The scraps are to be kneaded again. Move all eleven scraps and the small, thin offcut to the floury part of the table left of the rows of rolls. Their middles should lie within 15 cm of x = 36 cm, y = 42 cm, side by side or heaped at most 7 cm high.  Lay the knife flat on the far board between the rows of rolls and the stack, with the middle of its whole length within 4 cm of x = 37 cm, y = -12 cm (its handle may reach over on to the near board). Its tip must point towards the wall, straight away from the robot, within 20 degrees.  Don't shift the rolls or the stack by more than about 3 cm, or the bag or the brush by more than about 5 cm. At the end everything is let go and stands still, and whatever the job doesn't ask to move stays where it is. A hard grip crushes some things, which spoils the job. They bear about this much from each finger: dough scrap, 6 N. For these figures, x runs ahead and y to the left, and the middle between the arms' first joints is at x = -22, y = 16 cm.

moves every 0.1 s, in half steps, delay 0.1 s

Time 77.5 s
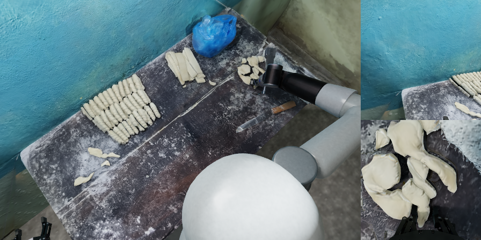C568 R594753400509591540598500478028e632655319 L385693242457528586589500545069e476717165

hold
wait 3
R497498501500502500491
R497498501500502500491
R500498500500500500494
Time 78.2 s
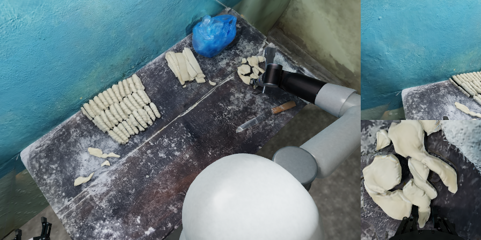C568 R594752400509591540598500478024e632655319 L385693242457528586589500545069e476717165

hold
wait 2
R501494498
R500488496
R499474490
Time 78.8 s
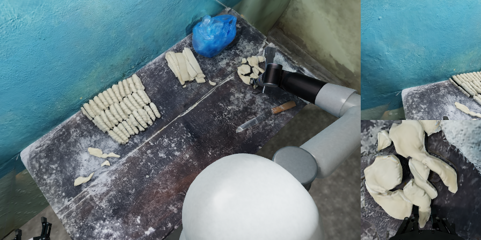C568 R594752400509591540598500478021e632655318 L385693242457528586589500545069e476717165

R498464487
R498460487
R497460486
R497470489
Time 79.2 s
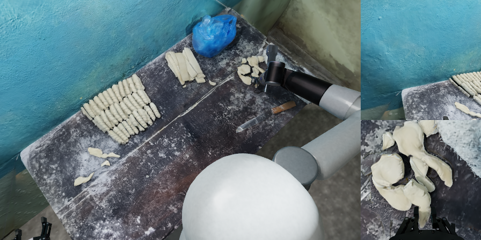C568 R594745398509591540598500478021e635654315 L385693242457528586589500545069e476717165

R499480494
R499490497
R501496498
hold
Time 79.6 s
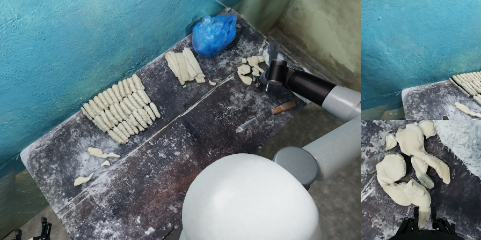C568 R593741397509591540598500478021e636653313 L385693242457528586589500545069e476717165

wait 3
R498492499
R495482497500498500500
R474460489503488499500
R456446480506480499500
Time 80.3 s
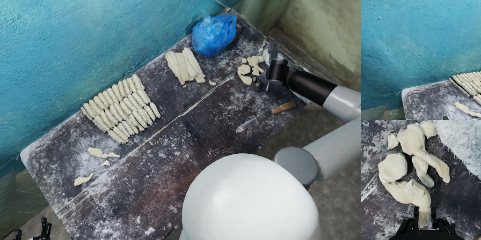C568 R592738396508591540598500480021e636653312 L385693242457528586589500545069e476717165

R424458467510466499500
R402478453512456500500
R383494442512448503500
R378500439512444503500
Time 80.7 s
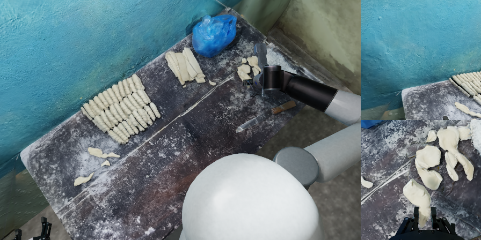C568 R575731388496588548600500507021e638653310 L385693242457528586589500545069e476717165

R378506431511444502500
R375506432510444504500
R373506431509442505500
R373504431510444506500
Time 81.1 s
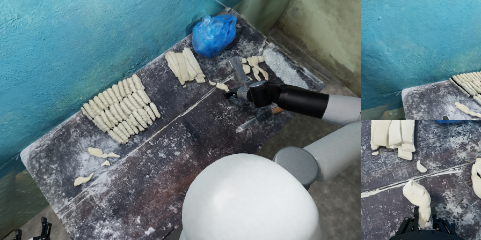C568 R549730376474583550589500547021e636653313 L385693242457528586589500545069e476717165

R373506431509444508500
R372506430508442510500
R376506430506444509500
R375506428505444510500
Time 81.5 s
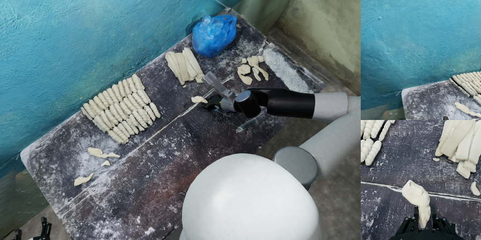C568 R523730363449576540562500578021e630656321 L385693242457528586589500545069e476717165

R373504431505444510500
R375506432503444511500
R375504432502444513500
R377504433502446513500e421554548
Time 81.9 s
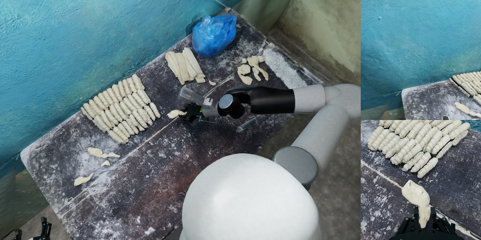C568 R497730349431570518525500597021e618661332 L385693242457528586589500545069e476717165

R375504432501454510500e410564543
R376510426496464507500
R374506427497476505500
R371498432500488504500
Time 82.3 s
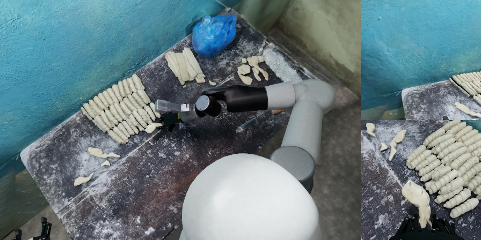C568 R472731336424565496495500600021e599671340 L385693242457528586589500545069e476717165

R371496427499494502500
R371496427e370556497
R371496427e370556483
R371500423
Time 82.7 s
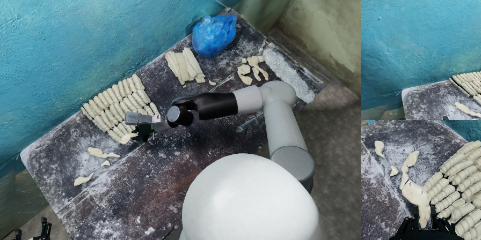C568 R446731324424565495492499600021e574680342 L385693242457528586589500545069e476717165

R371500423
R373496424
R374496427
R375498425e376508426
